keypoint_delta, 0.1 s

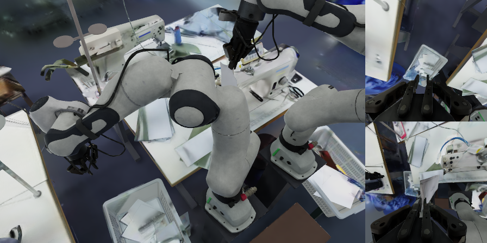R 181 643 737, -18 95 -24, 85 28 45, 8. L -361 929 457, 22 97 -13, 52 0 85, 25. Camera 1121, 0 80 60, 100 1 0

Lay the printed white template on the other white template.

R512539499515506513501500508 L501501501503500504498500496
